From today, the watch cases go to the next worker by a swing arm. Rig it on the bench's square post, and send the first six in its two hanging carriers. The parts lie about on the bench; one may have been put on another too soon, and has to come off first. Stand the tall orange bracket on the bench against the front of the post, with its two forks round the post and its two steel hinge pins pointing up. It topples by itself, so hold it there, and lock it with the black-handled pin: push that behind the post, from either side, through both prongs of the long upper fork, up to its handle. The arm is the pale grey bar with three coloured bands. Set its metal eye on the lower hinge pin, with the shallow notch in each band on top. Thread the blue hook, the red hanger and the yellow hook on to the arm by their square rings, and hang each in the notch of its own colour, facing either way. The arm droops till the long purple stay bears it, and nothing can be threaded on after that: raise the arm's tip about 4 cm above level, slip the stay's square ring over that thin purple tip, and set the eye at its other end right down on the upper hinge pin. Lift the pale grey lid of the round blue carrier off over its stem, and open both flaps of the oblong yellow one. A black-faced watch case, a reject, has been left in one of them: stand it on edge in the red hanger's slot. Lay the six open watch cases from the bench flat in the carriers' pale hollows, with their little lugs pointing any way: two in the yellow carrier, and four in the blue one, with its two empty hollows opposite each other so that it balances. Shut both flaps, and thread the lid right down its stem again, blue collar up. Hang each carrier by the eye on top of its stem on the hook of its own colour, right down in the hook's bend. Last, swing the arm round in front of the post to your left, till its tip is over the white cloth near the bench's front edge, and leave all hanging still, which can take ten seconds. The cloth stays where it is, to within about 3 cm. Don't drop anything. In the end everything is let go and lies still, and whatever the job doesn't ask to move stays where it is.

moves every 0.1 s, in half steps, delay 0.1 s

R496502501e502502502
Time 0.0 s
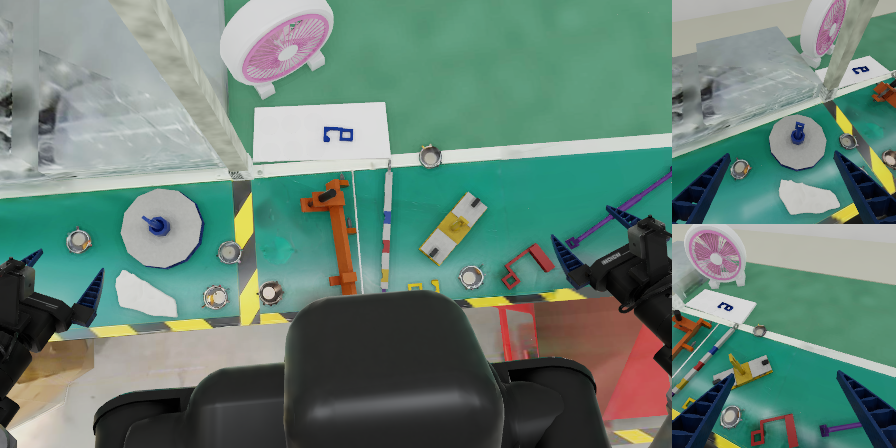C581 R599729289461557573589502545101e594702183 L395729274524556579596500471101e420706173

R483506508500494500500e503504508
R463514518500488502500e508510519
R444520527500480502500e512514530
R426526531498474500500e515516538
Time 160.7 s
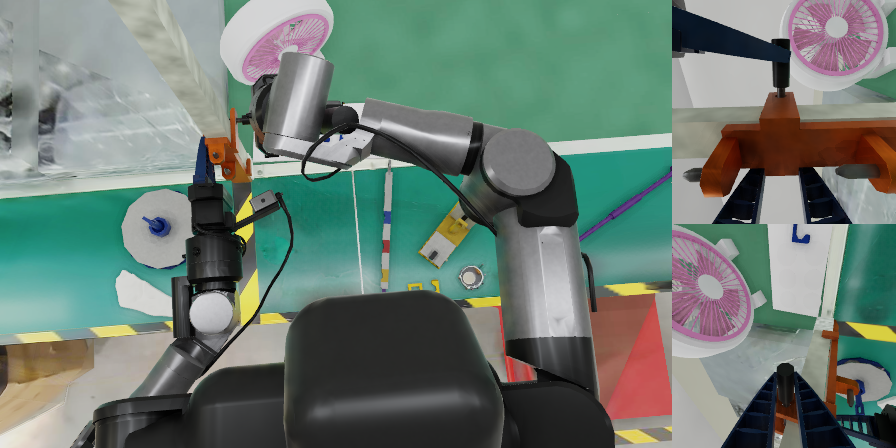C581 R468732335472591530506533406016e549665291 L446731325492500600500600500028e420719199

R490500499e494490501
R490500499e494488501
R490500501
R490500501
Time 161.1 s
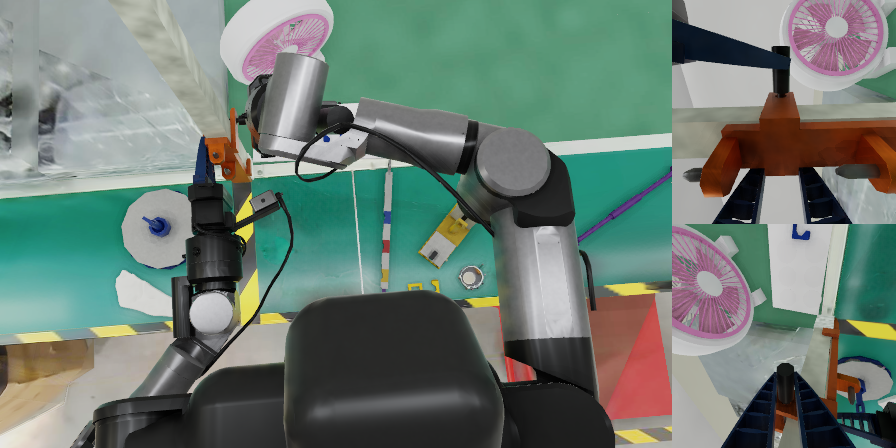C581 R466732335472591531506533406016e548663291 L446731325492500600500600500028e420719199

R490500501
R494500499
hold
hold
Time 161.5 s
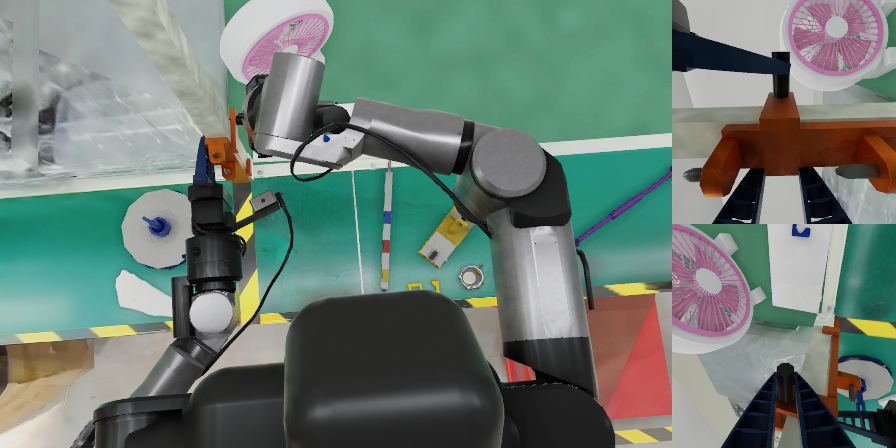C581 R465732334472591530506533406016e547663291 L446731325492500600500600500028e420719199

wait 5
R496500499500500502527 L500500502500500500520
R496500499500500502527 L500500502500500500520
R498500500500500502521 L500500502500498500516
hold
L500504498
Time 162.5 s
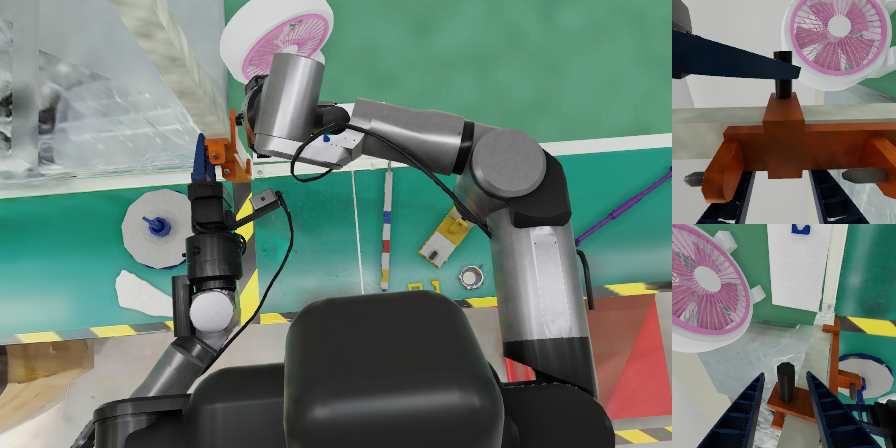C581 R465732334471591530506533406042e547663291 L446730325492500600500600500047e420719199

L500506498
L500506498
L500506498
L500504498
L500506498
L500504498
L500504498
L502504498
L502504498
L500504498
L500504498
L502504498
L502504498
L500504498
L500504498
L502504498
L502504498
L500504498
L500504498
L502504498
L502504498
L500504498
L500504498
L502504498
L502504498
L500504498
L500504498
R517492496e518504502 L502504498
R551476492e554514505 L502504498
R563470496e564516504 L500504498
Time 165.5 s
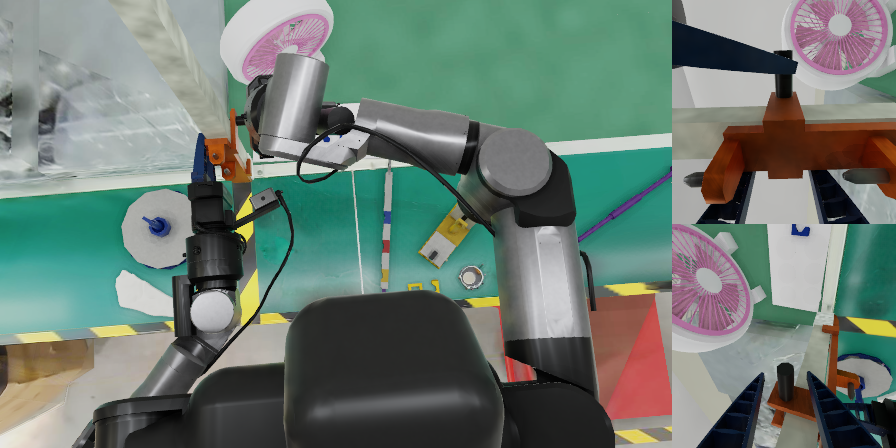C581 R467730334471591531506533406042e550664291 L446730325492500600499600500047e421720199

R534484498e534508500 L500504498
R506496497 L502504498
L502504498
L500504498
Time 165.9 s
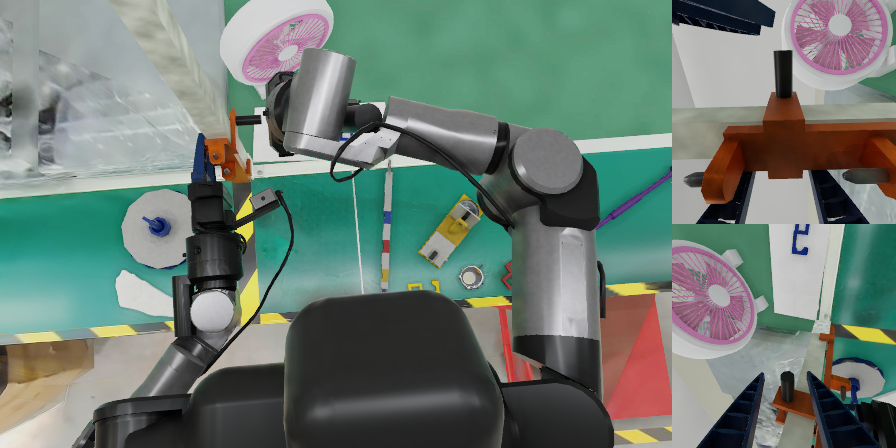C581 R474727334471591530505533406042e557665291 L446730325492500600499600500047e420719199

L500504498
L502504498
L502504498
L500504498
L500504498
L502504498
L502504498
L500504498
L500504498
L502504498
L502504498
L500504498
L500504498
L502504498
L502504498
L500504498
L500504498
L502504498
L502504498
L500504498
L500504498
L502504498
L503504480e489492491
L507504446e473478472
L508506438e470474468
L507508465e484486480
L503506490
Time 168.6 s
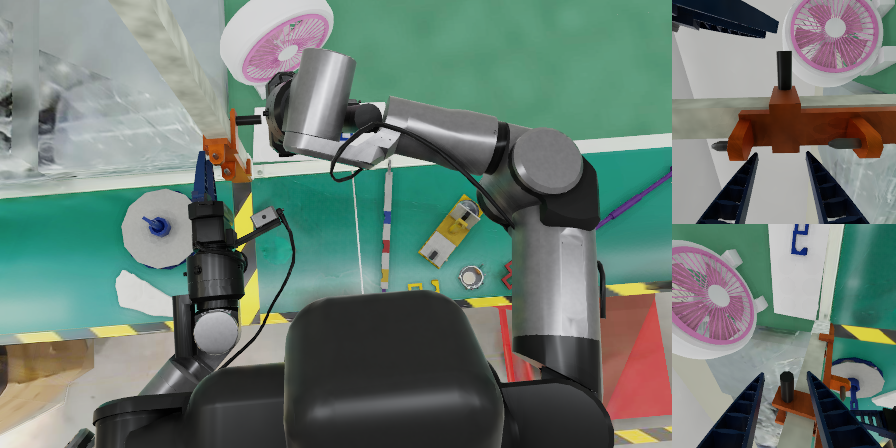C581 R474727333471591530505533406042e557665291 L446730317491500600500600500047e417716195

L502504498
L502504498
L502504498
L502504498
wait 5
R502504500500502500500e500500500
R510512497496510499500e504504501
R521522495490518501500e508510499
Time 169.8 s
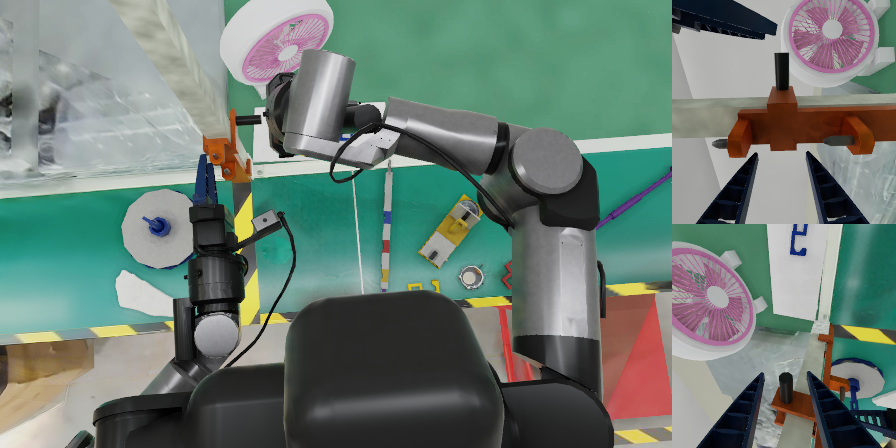C581 R474728333472591530503532405042e557666291 L447730316492500600500600500047e416716195

R531534492484526502500e516514498
R542546489479534503500e523518497
R550554486477540503500e527522495
R557562481476544501500e529526494
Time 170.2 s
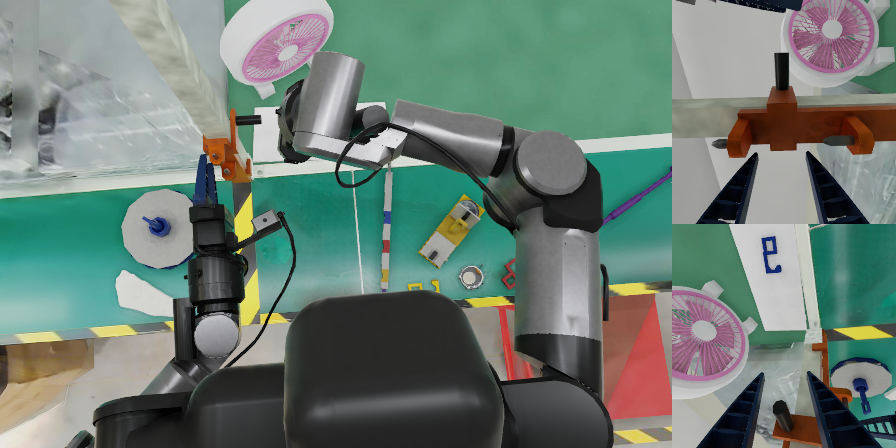C581 R480735331475594524482520404042e560668291 L447730316492500600500600500047e416716195

R562566474472550500500e529526494
R569570468470554498500e531528492
R573572465470556496500e534528490
R572572457470560494500e534530488
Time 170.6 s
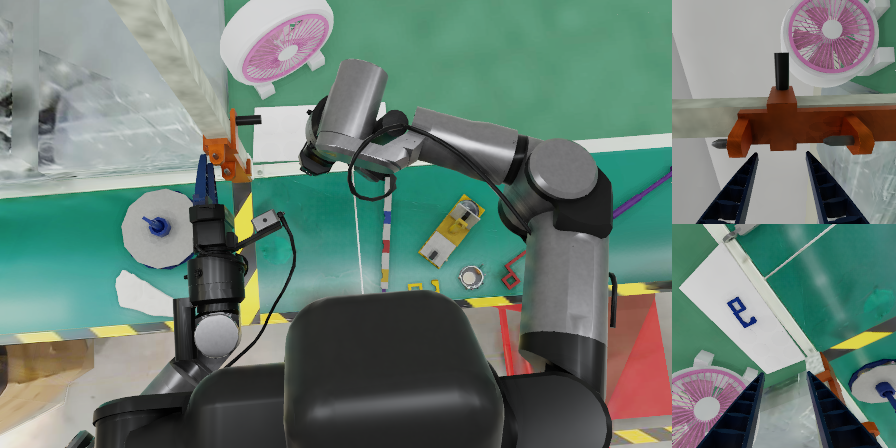C581 R495750324483598511442499418042e566674289 L447730316492500600500600500047e416716195

R575570453473560492500e536530486
R573568449473558492500e536528484
R574564445473558491500e536526484
R572558445473556489500e532524484
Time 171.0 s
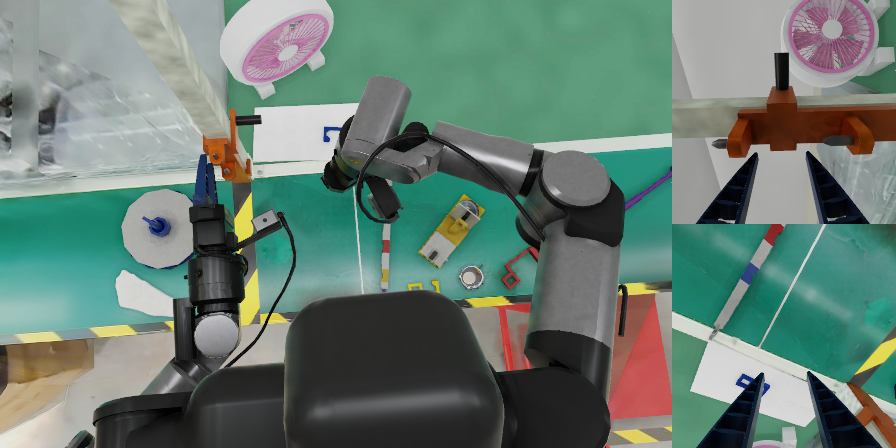C581 R507762315490599499415491448042e572679287 L447730316492500600500600500047e416716195

R566552444475552487500e530524484
R561546447479550487500e528522483
R555540451481544488500e526518485
R548534456485536488500e522514487
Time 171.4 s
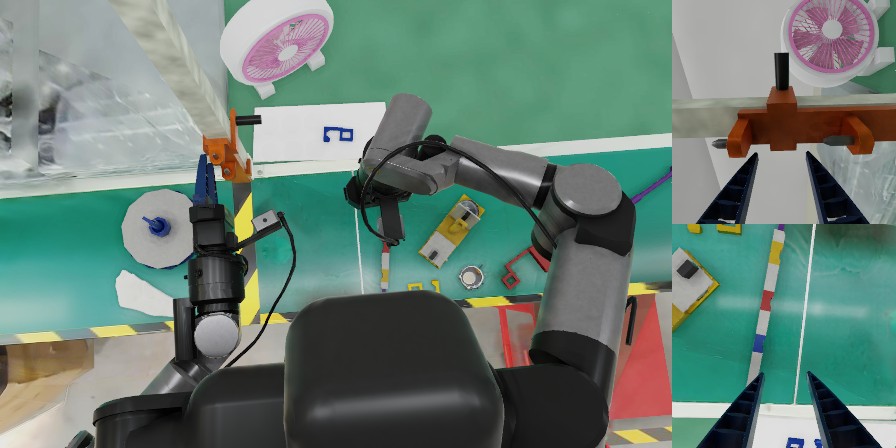C581 R520772304495599485401493485042e578683284 L447730316492500600500600500047e416716195

R537526464487530490500e516512488
R528518473491522493500e513510492
R518512486495512495500e507506495
R509506493e504502499
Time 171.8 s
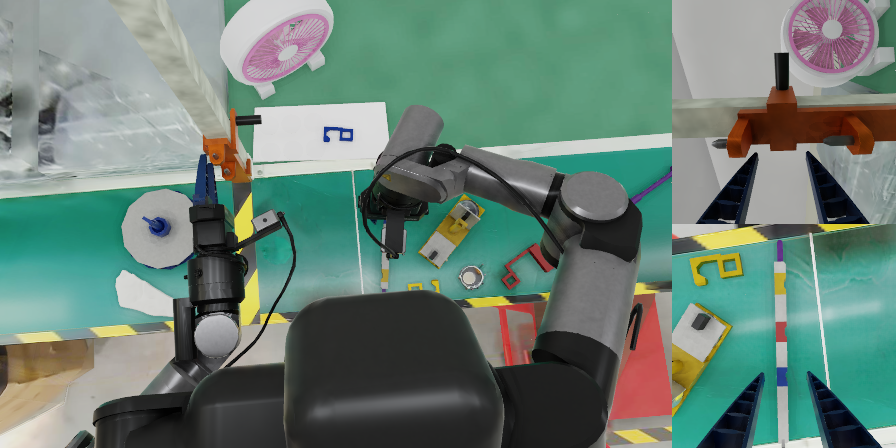C581 R526776297498598478400499505042e581686282 L447730316492500600500600500047e416716195

R504502499
hold
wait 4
R500512498500500500494
R501524496500500500494
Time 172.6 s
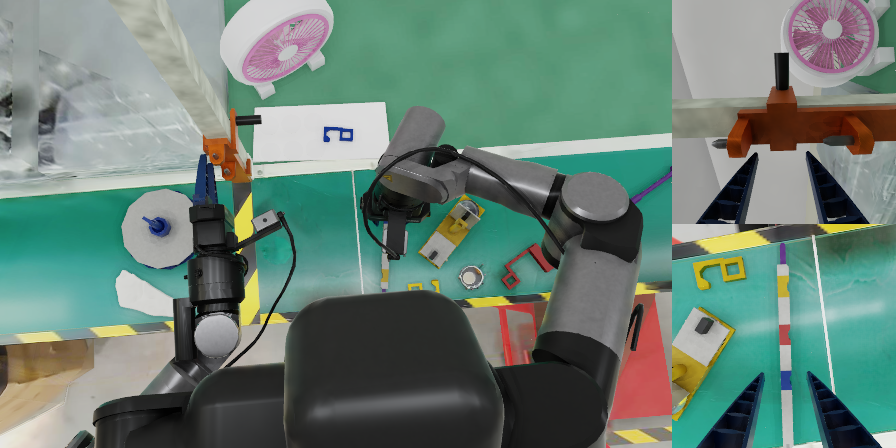C581 R527777297498597477400500506041e581686281 L447730316492500600500600500047e416716195

R499530492
R497530490e489496507
R497520494e491486511
R500518498
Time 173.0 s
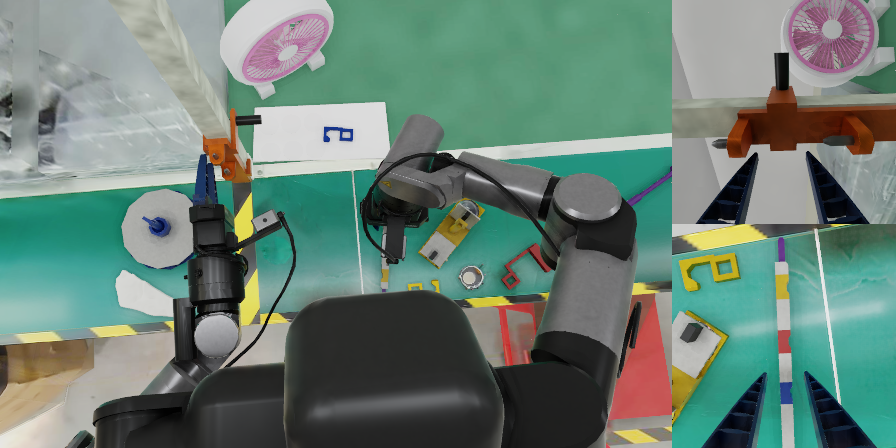C581 R527782295498597477400499506036e580687281 L447730316492500600500600500047e416716195

R496524498
R495530491
R497530490
R499520492
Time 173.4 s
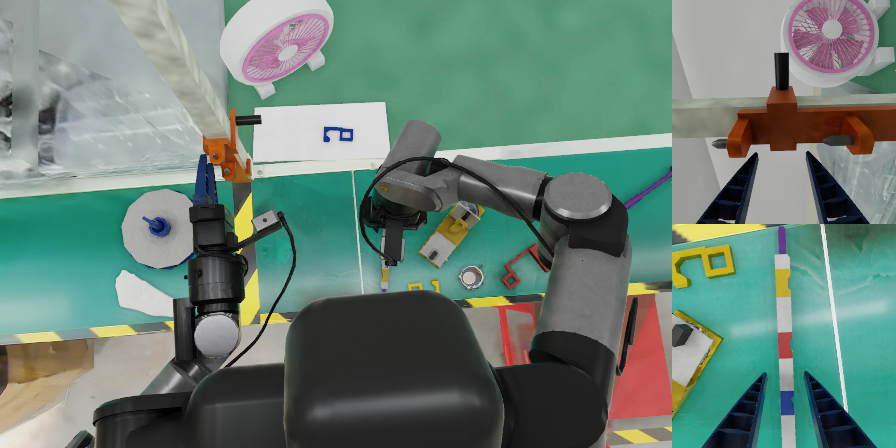C581 R527787295498597477400500506036e578687281 L447730316492500600500600500047e416716195

R499508496500500500464e493496505
R496502499500500500464e495492505
R498500502500498500479
R498500500500498500487
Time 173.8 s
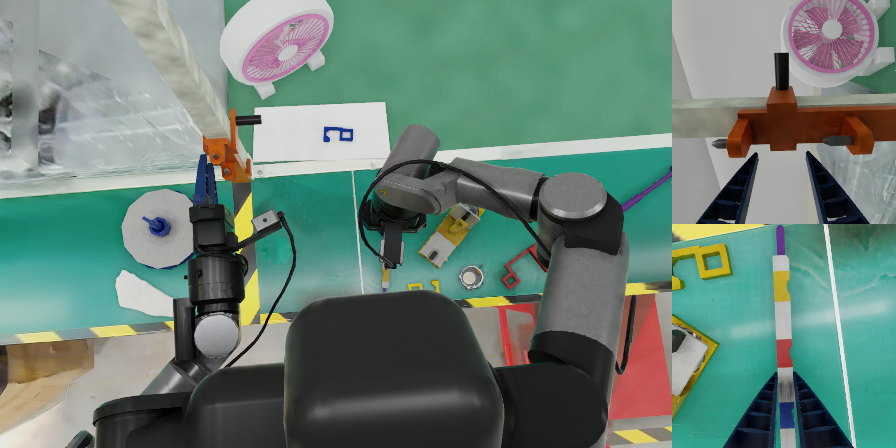C581 R527789294498597477400500506014e578688282 L447730316492500600500600500047e416716195

R496500499500498500487
R496500499500500500487
R498464500
R498430500
R495412505
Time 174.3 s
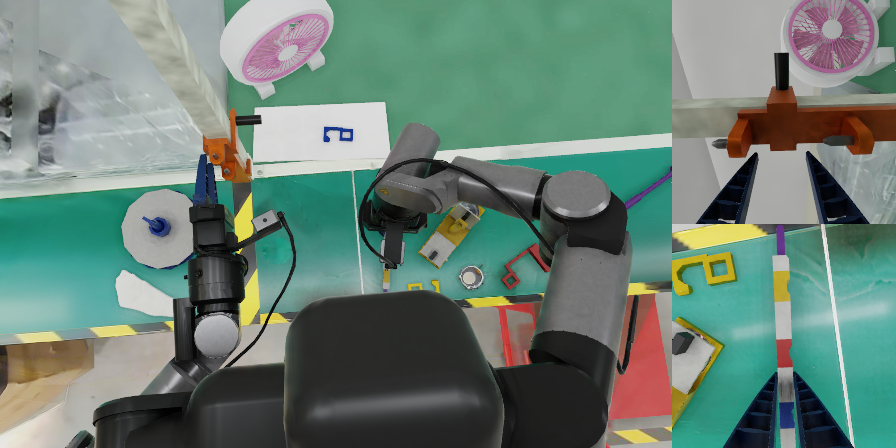C581 R527785293499597476400500507014e579685282 L447730316492500600500600500047e416716195

R496412503
R498446504e511458511
R497482506e501476508
hold
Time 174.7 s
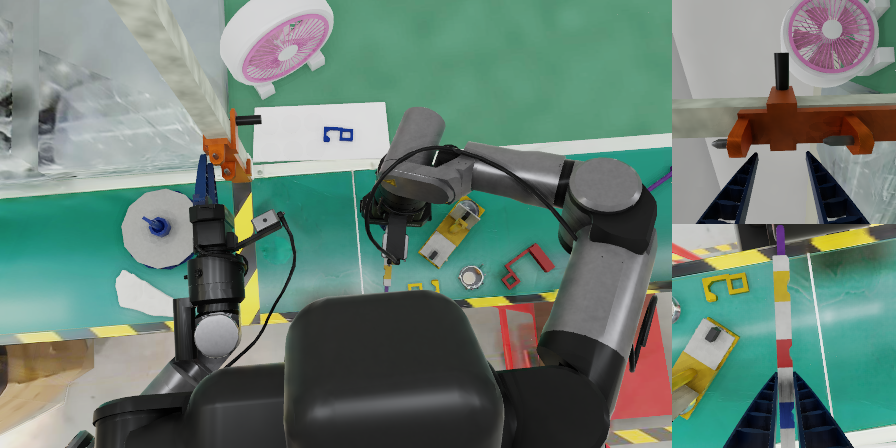C581 R526771294498597477400500506014e582677284 L447730316492500600500600500047e416716195

hold
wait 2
L424518494498490530500e474482495
L289528479497470586500e435450488
L255510473500466599500e429442487
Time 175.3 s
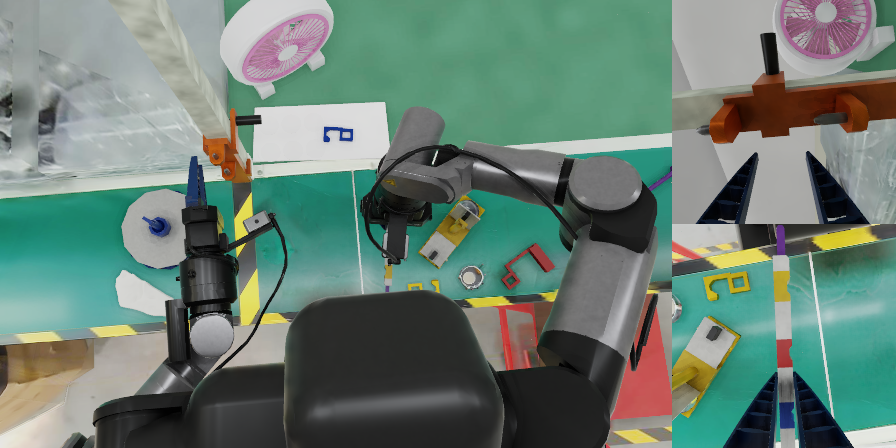C581 R527771294498597477400500506014e582677284 L435733315486499599482598499047e414714194

L371496486500484550500e463468493
L472496496501498510500
hold
hold
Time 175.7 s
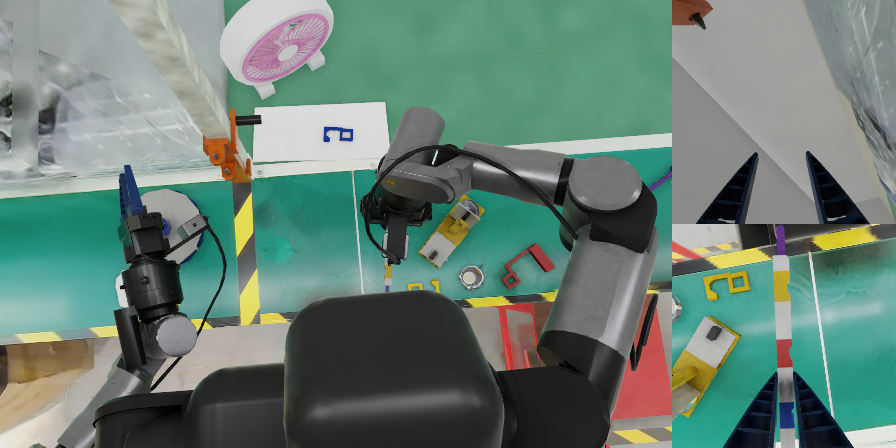C581 R526771294498597477400500506014e582677284 L411733313477493597452588495047e406708193

hold
R489496493498502504490e500502500
R459486477491510511490e498510498
R417470455481522522490e497522494
R381448436470532530490e495532491
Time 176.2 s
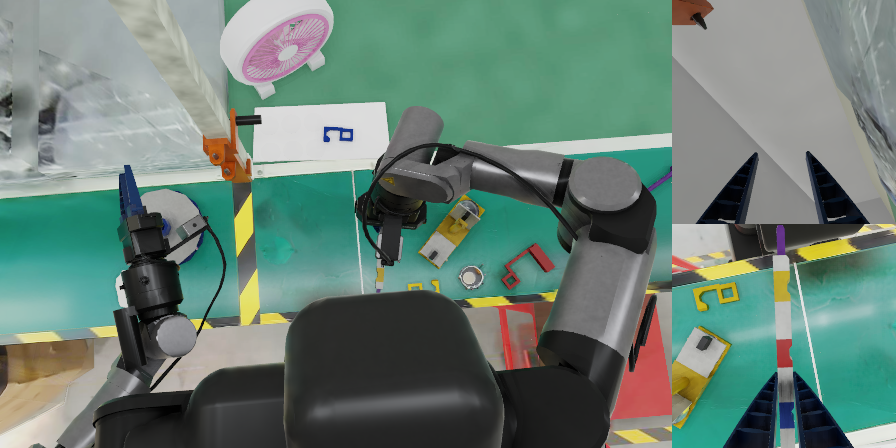C581 R521769291492596473401495512014e582678284 L411733312477493597452588495047e406707193

R358420429461540537490e494540487
R348390430452544544490e494544483
R353360439444544547490e495548479
R370334457438544547490e495550475
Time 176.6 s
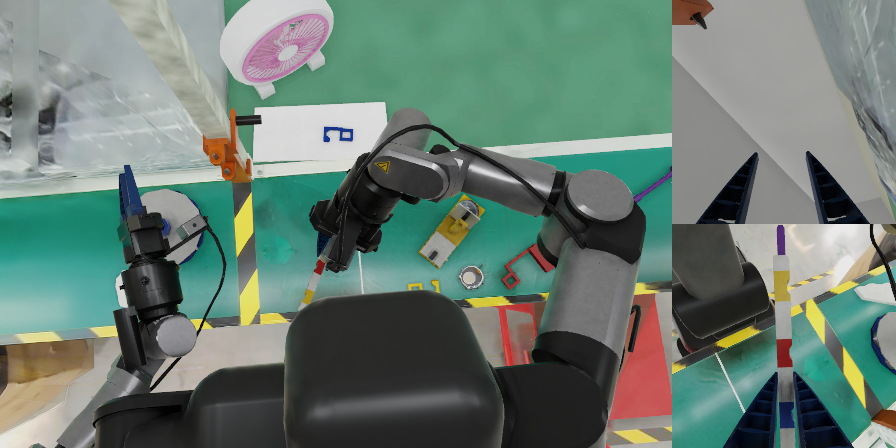C581 R491750277456576453414478545014e580686281 L411733312477493597452588495047e406707193

R392314478434542546490e495550473
R424308498434536544490e496548471
R454314514438530543490e498544471
R481332526445524537490e500538472
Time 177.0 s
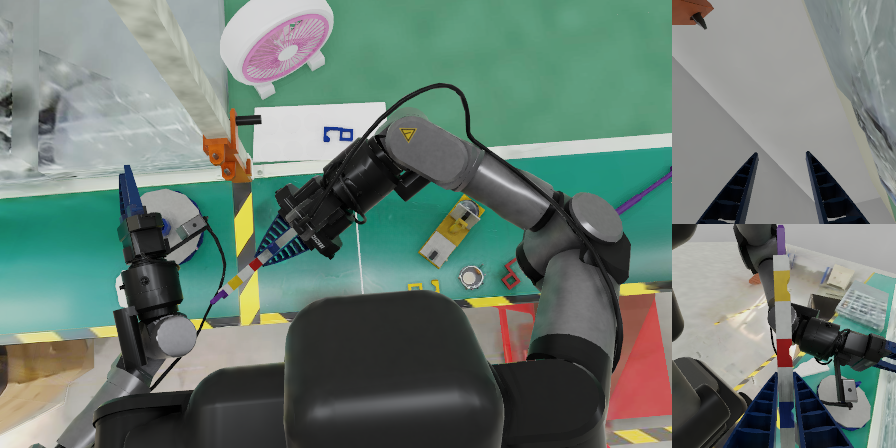C581 R471711273423530444438485577014e579695276 L411733312477493597452588495047e406707193

R502362531454518530490e499532474
R510396530466514526490e501524478
R512440520480508516490e502516486
R507478507491502505490e501506494
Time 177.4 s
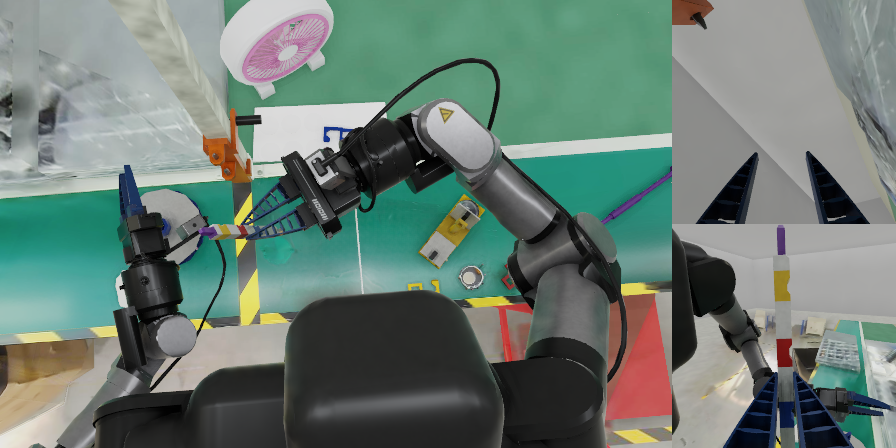C581 R471685279414497450450498586014e579701272 L411733312477493597452588495047e406707193

R502494500
hold
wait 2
L502496502500500502500e500500500
L506484503503502506500e498500502
